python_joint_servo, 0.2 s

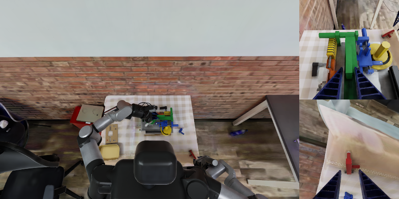R joints 56 -75 -6 -135 -43 33 100, 135 -361 58, 23 9 -97, -40 92 -1, 35. L joints -64 45 -51 -88 -75 -52 -42, 413 -69 237, 1 -82 -57, -100 -1 0, 24. Camera 25 -4 1296, 45 0 -89, -1 -100 0
right.servo_j([0.985, -1.304, -0.104, -2.365, -0.745, 0.584, 1.745])
right.gripper.move(0.035)
left.servo_j([-1.124, 0.783, -0.883, -1.537, -1.313, -0.910, -0.731])
left.gripper.move(0.024)

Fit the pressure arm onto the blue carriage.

right.servo_j([0.942, -1.290, -0.065, -2.342, -0.735, 0.591, 1.746])
right.gripper.move(0.036)
